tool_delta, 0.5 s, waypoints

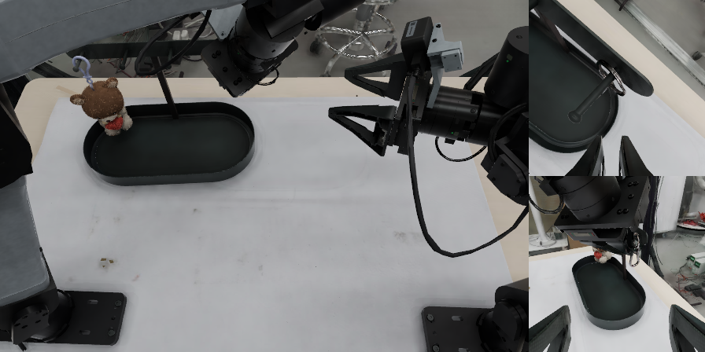R 100 350 322, -92 11 36, 37 1 93, 68. L -41 371 389, -26 83 49, 74 -16 65, 13. Camera 554, -1 86 50, 100 1 0

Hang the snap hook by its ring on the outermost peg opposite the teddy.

R500500500500500500501 L483447460489496531556
